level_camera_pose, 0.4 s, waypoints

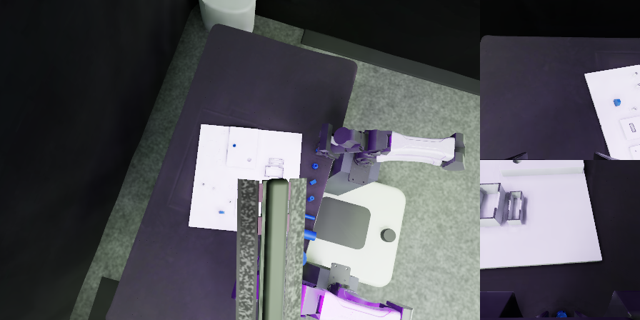R 304 1321 311, -69 71 11, 16 0 99, 28. L 21 1126 -110, -71 68 21, 28 0 96, 73. Camera 1338, 1 98 20, 100 -1 0
R576830328431571511516500599028 L505781222429568521528500596073

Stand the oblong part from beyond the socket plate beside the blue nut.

R573813325430570508512500599028
